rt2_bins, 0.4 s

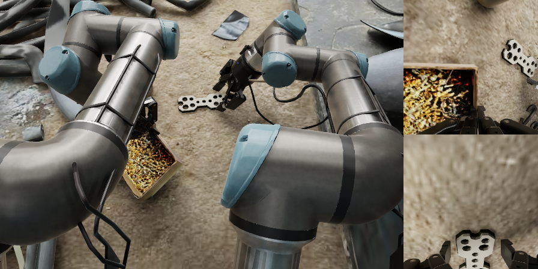R 789 -27 16, -8 54 -84, -99 -12 1, 70. L 622 136 103, 12 -43 -89, 56 -71 42, 4. Camera 151 -4 860, 52 2 -85, 2 -100 -1

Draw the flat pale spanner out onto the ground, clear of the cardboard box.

0 128 125 142 128 128 128 0 128 128 128 128 128 128 255
